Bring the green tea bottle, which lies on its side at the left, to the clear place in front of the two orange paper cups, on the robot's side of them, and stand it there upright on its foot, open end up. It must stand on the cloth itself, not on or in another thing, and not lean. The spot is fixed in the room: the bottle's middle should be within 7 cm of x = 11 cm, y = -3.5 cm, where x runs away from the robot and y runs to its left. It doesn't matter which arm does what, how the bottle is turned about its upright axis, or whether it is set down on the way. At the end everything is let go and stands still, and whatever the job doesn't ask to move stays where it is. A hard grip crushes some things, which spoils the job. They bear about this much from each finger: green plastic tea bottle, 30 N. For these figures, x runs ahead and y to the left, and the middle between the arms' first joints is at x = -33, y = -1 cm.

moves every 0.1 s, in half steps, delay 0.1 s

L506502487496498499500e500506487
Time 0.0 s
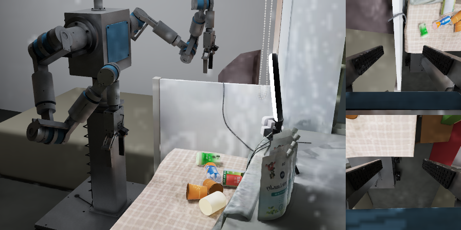C520 R445675589499600502466501406093e395641581 L545631769499600502465501406093e525601811

R499502504 L514510446488496502500e496524453
R499502504 L523514411479494506500e489536417
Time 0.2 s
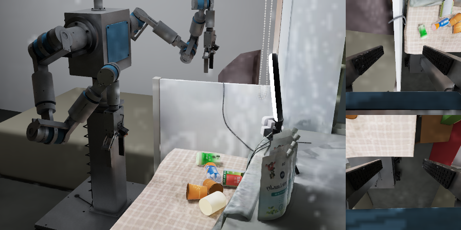C520 R444675589499600501466501406093e395641581 L547631767500600500466499406093e525602808

L521520393476490509500e479542395
L510526392477490513500e473540391
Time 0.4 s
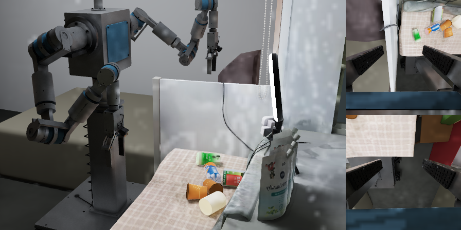C520 R444675589499600502466501406093e395641581 L550632758498600491469491405093e524605799

L497528410481492513500e470532407
L491522441488494509500e476522439
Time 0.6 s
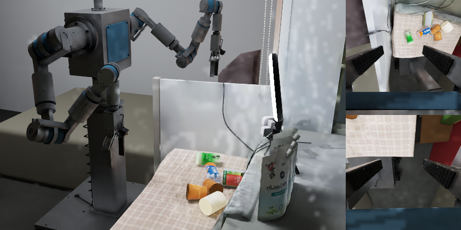C520 R444675589499600502466501406093e395641581 L551635746493598482474481405093e521609786

L492512473495498504500e489510474
L495506491
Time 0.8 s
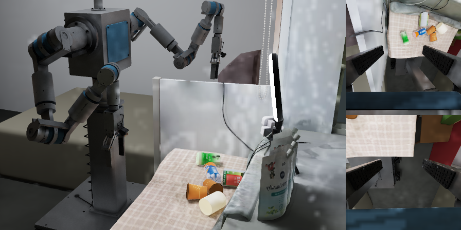C520 R444675589499600502466501406093e395641581 L551636743493598480475478406093e519610783

L494506496
L494506494
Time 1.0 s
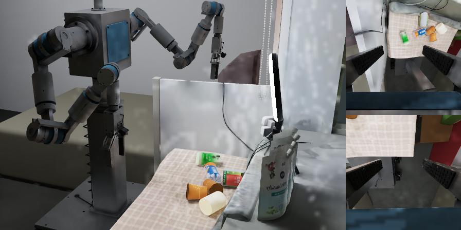C520 R444675589499600502466501406093e395641581 L551636743493598480475478406093e519611783

L495506493
L495504493
L497502497
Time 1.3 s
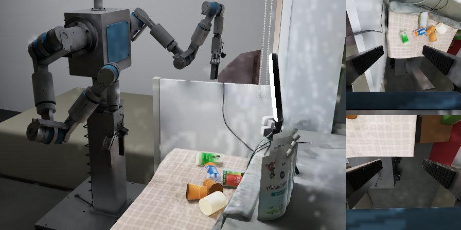C520 R444675589499600502466501406093e395641581 L551636743492598479475478406093e519611783

hold
hold
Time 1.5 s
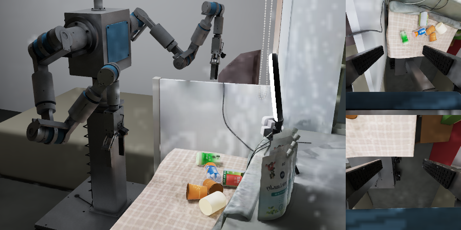C520 R444675589499600502466501406093e395641581 L551636743492598479475478406093e519611782

L503510490499498503500e496504495
L514534467496492506500e486516486
L526568444490484508500e471530474
